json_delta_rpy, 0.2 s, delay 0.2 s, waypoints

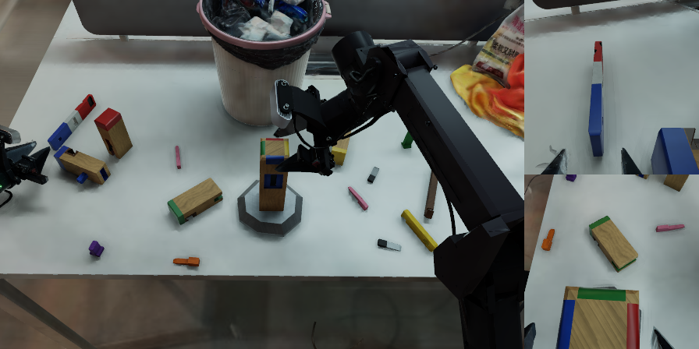R 424 -7 196, -6 71 -71, 100 7 -2, 71. L 516 508 41, 92 -28 -27, -29 -96 1, 31. Camera -2 12 716, 58 2 -81, 6 -100 2

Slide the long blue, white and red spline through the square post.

{"right": {"position": {"x": 2.4, "y": 8.3, "z": -8.9}, "rotation": {"roll": -0.1, "pitch": -0.8, "yaw": -0.5}, "grip": 0.82}, "left": {"position": {"x": 18.6, "y": -2.9, "z": -9.7}, "rotation": {"roll": 0.0, "pitch": -1.1, "yaw": -0.3}, "grip": 0.35}}
